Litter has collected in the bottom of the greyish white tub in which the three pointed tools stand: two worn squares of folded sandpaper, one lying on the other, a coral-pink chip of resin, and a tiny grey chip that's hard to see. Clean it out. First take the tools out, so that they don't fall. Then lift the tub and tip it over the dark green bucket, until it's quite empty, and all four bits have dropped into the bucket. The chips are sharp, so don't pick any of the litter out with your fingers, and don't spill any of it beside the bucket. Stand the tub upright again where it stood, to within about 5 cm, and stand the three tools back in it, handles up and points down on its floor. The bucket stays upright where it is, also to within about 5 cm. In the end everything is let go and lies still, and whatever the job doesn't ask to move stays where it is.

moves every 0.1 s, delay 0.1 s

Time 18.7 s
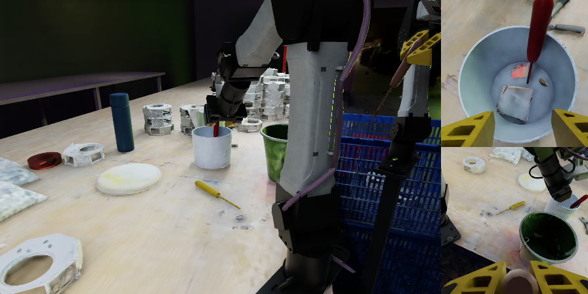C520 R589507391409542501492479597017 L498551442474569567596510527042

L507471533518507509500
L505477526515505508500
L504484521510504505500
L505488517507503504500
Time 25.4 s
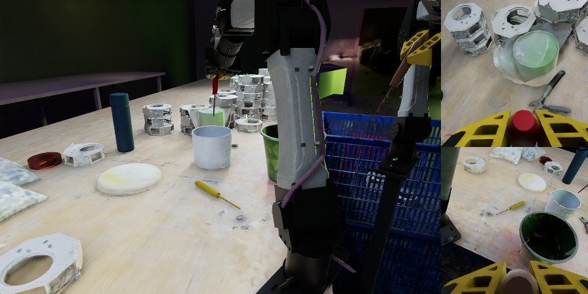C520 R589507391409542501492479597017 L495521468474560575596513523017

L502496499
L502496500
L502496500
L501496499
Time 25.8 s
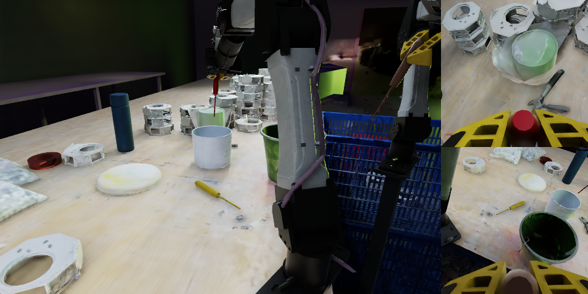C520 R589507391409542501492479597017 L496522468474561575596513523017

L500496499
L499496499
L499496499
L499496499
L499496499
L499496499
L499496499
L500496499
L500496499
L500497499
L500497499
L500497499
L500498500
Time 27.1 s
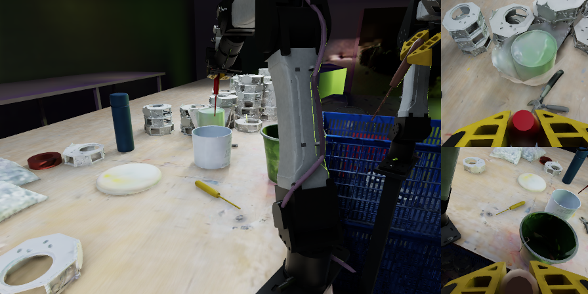C520 R589507391409542501492479597017 L496521468474560575596513523017

hold
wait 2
L498501493
L495501485499501500490
L493506472495502499490
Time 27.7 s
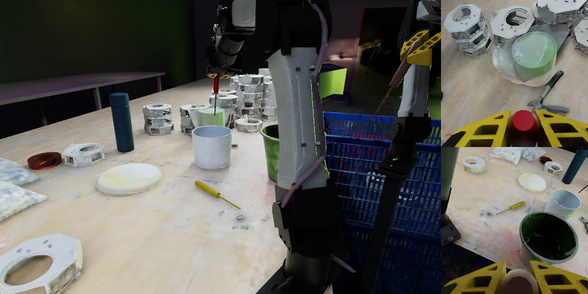C520 R589507391409542501492479597017 L496520466474560576596513523017

L491511463492503498490
L489521457486504497490
L492530455481505496490
L495537456477506495490
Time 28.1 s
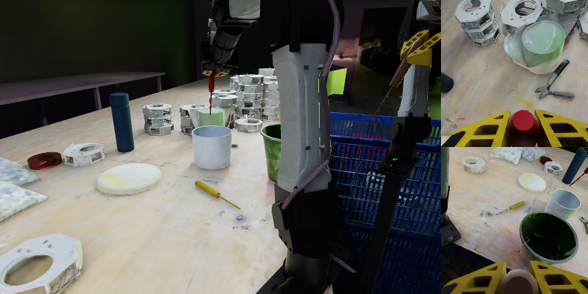C520 R589507391409542501492479597017 L491518455473564572596514523017

L497541454474507494490
L497542452473507494490
L496539450474507494490
L495535451475506494490
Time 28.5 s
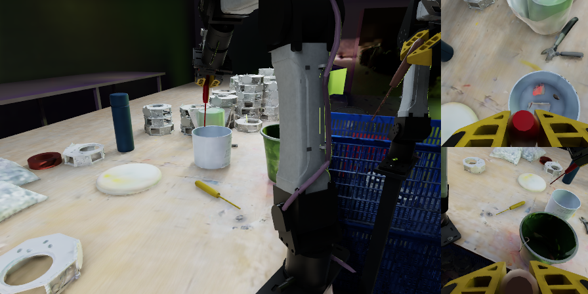C520 R589507391409542501492479597017 L488528442477579557597515518017

L495532451476506494490
L495532452476506493490
L495532453477507493490
L494534454477507493490
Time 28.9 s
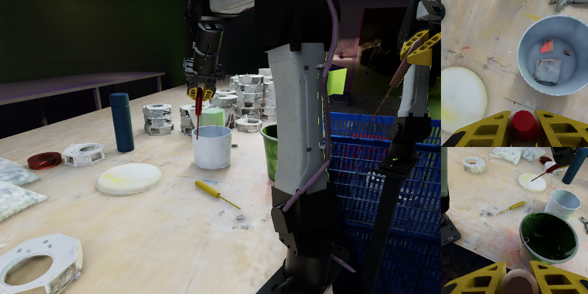C520 R589507391409542501492479597017 L484534430480588542598515514017

L494537455476507493490
L495541456475506492490
L495546455473506492490
L494551455472505492490
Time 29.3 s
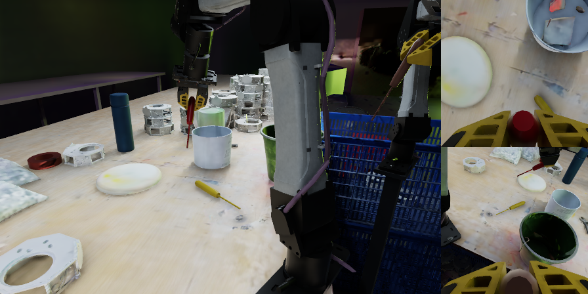C520 R589507391409542501492479597017 L481538418483594529598515509017

L494553454471505491490
L495554453471504491490
L495552454471504491490
L496552454471504491490
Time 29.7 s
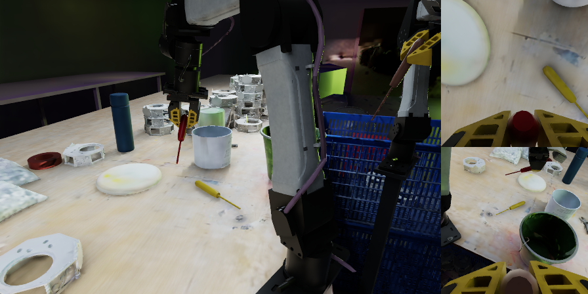C520 R589507391409542501492479597017 L477548408486598511599513504017

L496551454472504491490
L496551454472504491490
L497551454472503490490
L498551457473503491490
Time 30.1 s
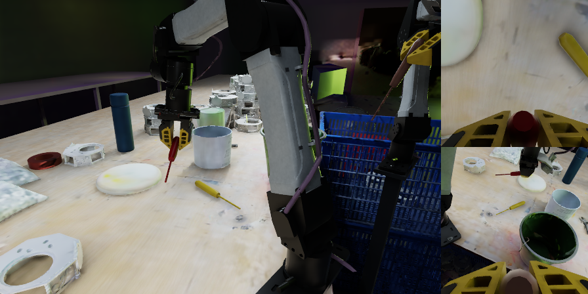C520 R589507391409542501492479597017 L472559398488599492599512501017

L499552458475503491490
L500554463479503492490
L499555469484502493490
L504550475488501492490
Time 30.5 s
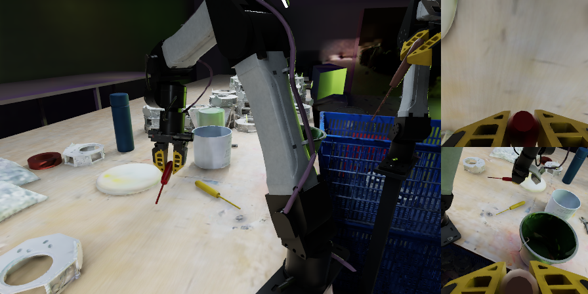C520 R589507391409542501492479597017 L470572390491597476600509498017

L510544479489501491490
L512533482491501491490
L512525484491501491490
L512520484492501492490
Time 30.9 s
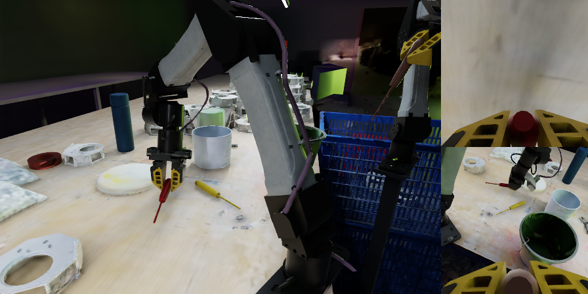C520 R589507391409542501492479597017 L469580388492596473600508498017

L513519483491501491490
L513518482491501491490
L514518481490501491490
L515517481490501491527
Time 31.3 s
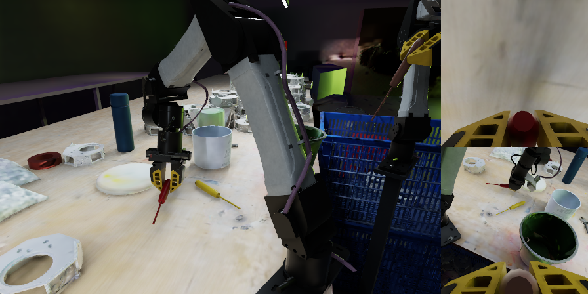C520 R589507391409542501492479597017 L468581389491596474600509498017

L515517480490501490527
L515517480490501490520
L515517480490501490500
L514515482491500491500
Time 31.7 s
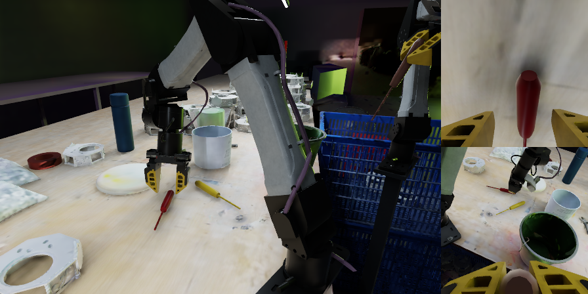C520 R589507391409542501492479597017 L469582388492596473600508497042

L511508486494500494500
L507494492497500496500
L505483495498500498500
L505472503501499498500
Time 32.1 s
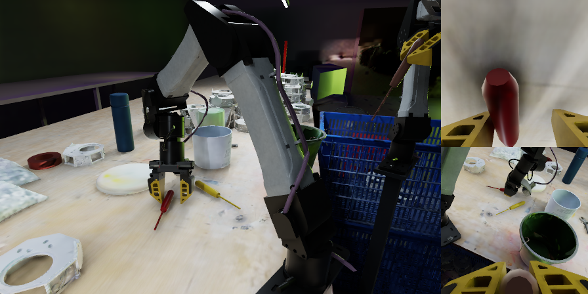C520 R589507391409542501492479597017 L472586383499594465600500497042

L505463511504498500500
L504461527513496502500
L505463537521493504500
L506466544527491505500
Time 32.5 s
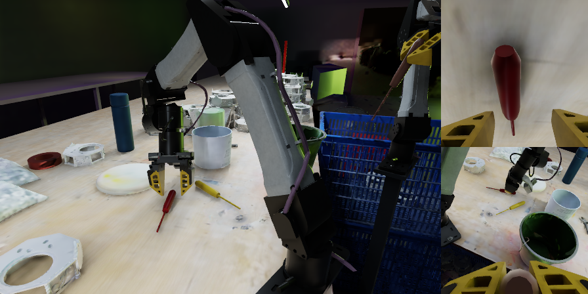C520 R589507391409542501492479597017 L473578385501595468600499499042

L504468550531491506500
L502469554534491506500
L501470555535491506500
L503471554535490506500
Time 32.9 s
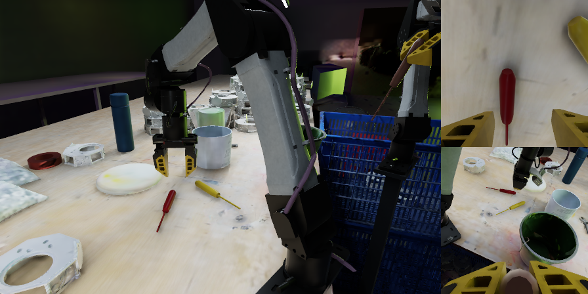C520 R589507391409542501492479597017 L474572395499599489600502506042

L504470555535490506500
L503468555535491506500
L502465556535491506500
L501463555536491506500
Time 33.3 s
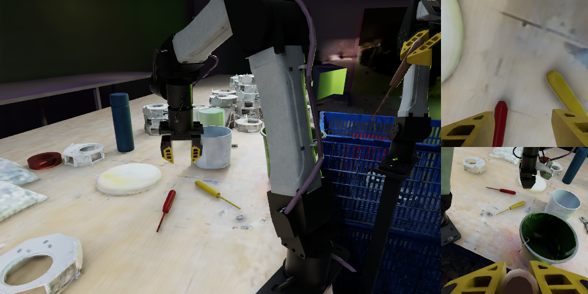C520 R589507391409542501492479597017 L476568406495599513599503515042

L500462555536491506500
L501459555537491506500
L500457556537491507500
L500454556538492507500
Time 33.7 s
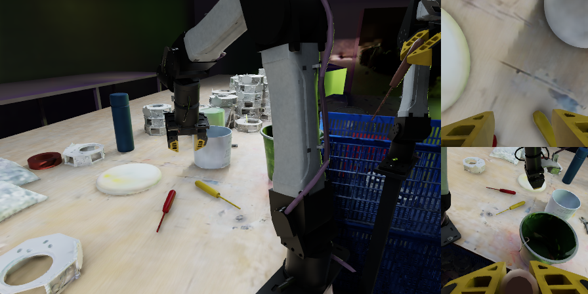C520 R589507391409542501492479597017 L477563417489593536597502524042

L500451556538492507500
L500448555537492507500
L501446554536492507500
L502452544528495506500
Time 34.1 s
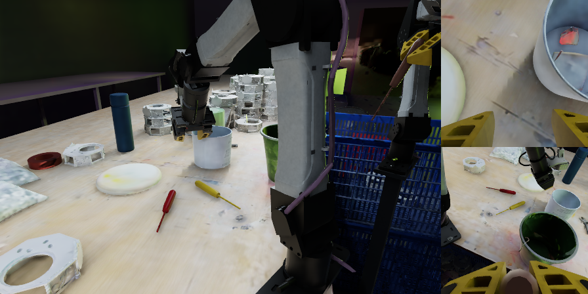C520 R589507391409542501492479597017 L479558428482582555595499532042

L502459533520498505500
L501466524513499504500
L500470519510500504500
L499470518510500504500
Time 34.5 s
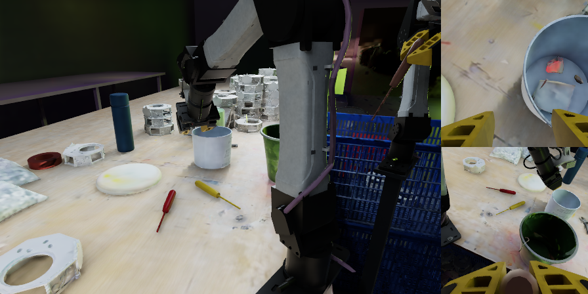C520 R589507391409542501492479597017 L481555435481576562594496534042

L498470516510500504500
L497473515509500504500
L497473515509500504500
L497473515509500504500
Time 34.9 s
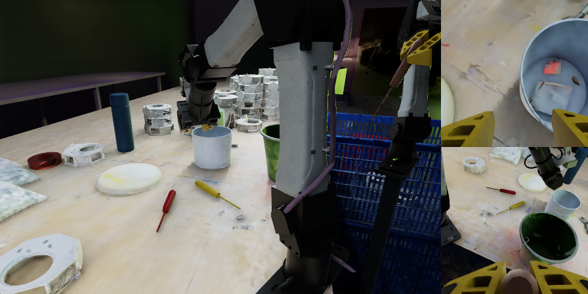C520 R589507391409542501492479597017 L481554435481575563594496533042

L497475514509500504500
L498481510507499503500
L498487506505499502500
L499490503503500502500
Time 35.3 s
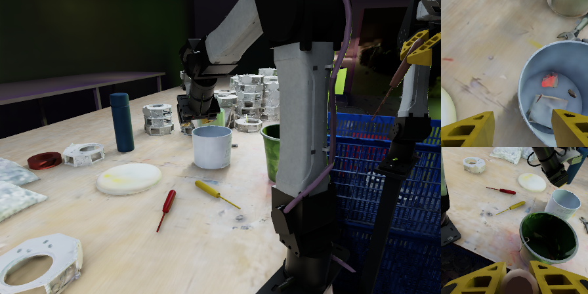C520 R589507391409542501492479597017 L481550439479571567594497533042

L499492501
L500494500
L500497500
hold
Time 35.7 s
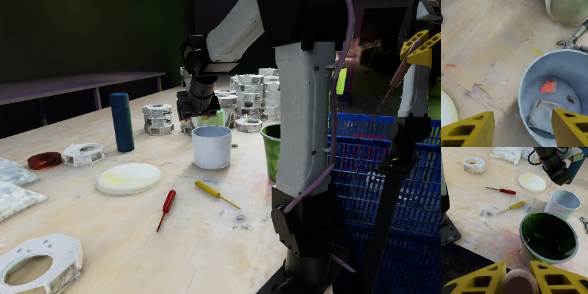C520 R589507391409542501492479597017 L480547439478569569594497533042

hold
L500502499
L500502499
L500502499
L500502499
L500502499
L500502499
L500502499
L500502499
L500502499
L501502500
L501502500
L498508506501500500500
L495515513
L492525523503499501500
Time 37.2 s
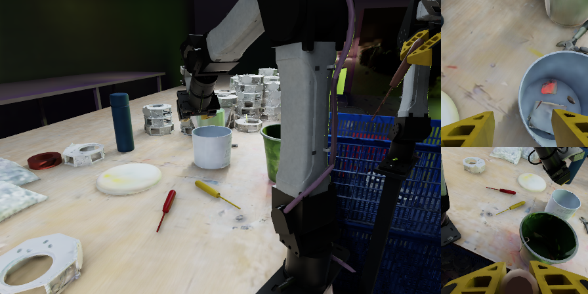C520 R589507391409542501492479597017 L480547440478569569594498533042

L489536530
L492540527501499500500
L494537522499499499500
L495522516
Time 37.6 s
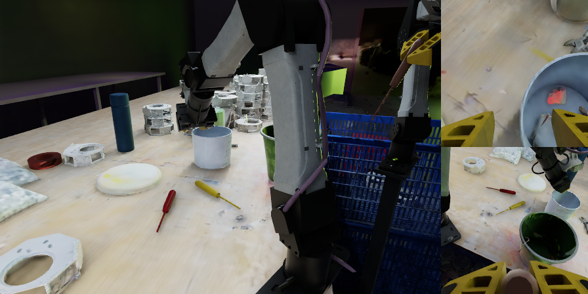C520 R589507391409542501492479597017 L478558446478570568595498532042

L496511513
L497505509
L497504507
L498506505501499499488
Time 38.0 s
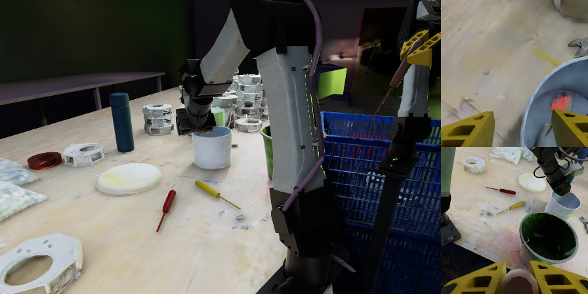C520 R589507391409542501492479597017 L477561448478570568595498532042

L499508505501499499488
L499509504500499499483
L499509504500499498489
L500509503500499498491
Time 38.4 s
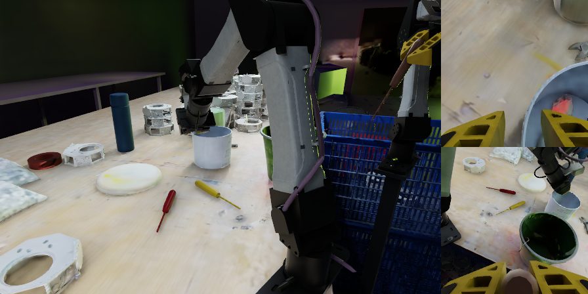C520 R589507391409542501492479597017 L477561449478569569595498532024

L500505502
hold
hold
L501500500500500500482
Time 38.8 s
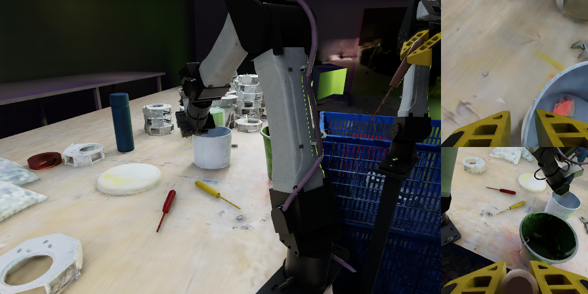C520 R589507391409542501492479597017 L477563449478569569594497533018

L501500500500500500482
L500501499499500500492
L500501499499500500493
L500501499499500500493
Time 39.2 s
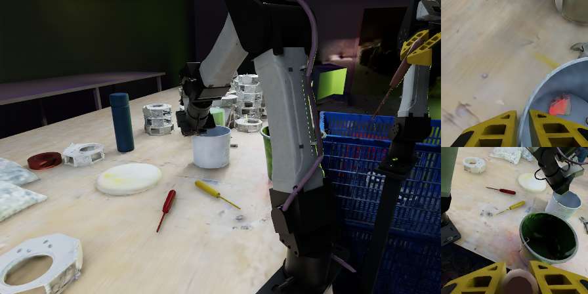C520 R589507391409542501492479597017 L477563450478569569594497533009

L501496498
L501491497498500499493
L502481496497500499493
L503472494497500499493
L503461494497500500493
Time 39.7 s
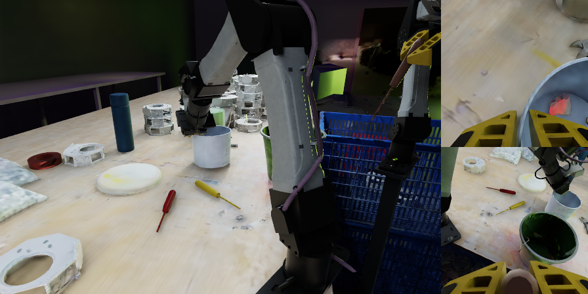C520 R589507391409542501492479597017 L477562449479572566594497534009

L503452493
L504444492498502503493
L505441492498503505493
L507442491496505508493
